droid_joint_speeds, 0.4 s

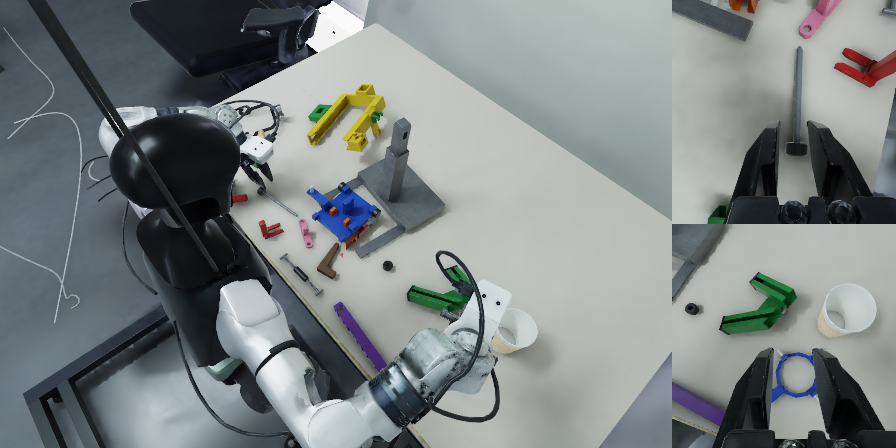R joints 16 -92 -45 2 61 60 43, 266 -334 173, 62 19 -76, 31 -95 2, 26. L joints -11 91 -14 -13 -39 16 -57, 222 191 59, 15 -54 -83, -97 -26 -1, 19. Camera -35 -357 824, 34 40 -85, 76 -65 0

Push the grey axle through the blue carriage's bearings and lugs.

[0.00, 0.00, 0.00, 0.00, 0.00, 0.00, 0.00, 0.68, -0.17, -0.20, -0.18, -0.03, 0.19, 0.11, 0.01, 0.77]
